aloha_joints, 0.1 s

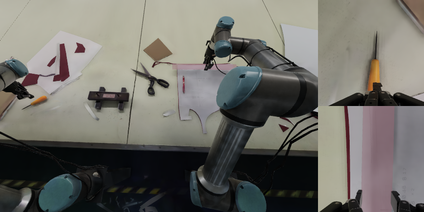R joints 82 -49 73 -114 -90 -98, 749 -321 60, 0 0 -100, -100 -1 0, 52. L joints 122 -62 93 -121 -90 85, 464 800 70, 0 0 -100, 79 61 0, 0. Camera 114 -17 782, 40 2 -92, 3 -100 0
[2.133, -1.084, 1.632, -2.117, -1.570, 1.478, 0.00, 1.432, -0.849, 1.275, -1.994, -1.573, -1.716, 0.60]

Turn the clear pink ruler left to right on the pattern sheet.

[2.133, -1.084, 1.632, -2.117, -1.570, 1.478, 0.00, 1.432, -0.817, 1.301, -2.053, -1.573, -1.713, 0.41]
